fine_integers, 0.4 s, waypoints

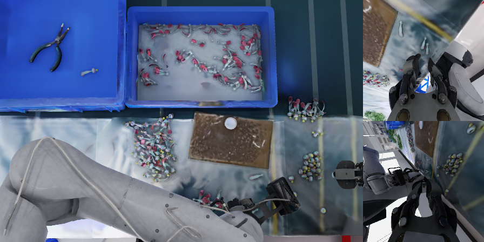R 250 -329 113, 0 87 -49, 0 -49 -87, 10. L 158 -141 50, 12 -22 -97, -87 -49 0, 17. Camera 236 2 898, 16 0 -99, 1 -100 0
24957,-32859,11257,-20859,8,52,983,15770,-14070,4962,25854,-15191,3315,1720

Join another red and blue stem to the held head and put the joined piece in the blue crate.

24965,-32875,11253,-20863,3,49,0,15214,-15036,3660,25843,-15208,3281,1618
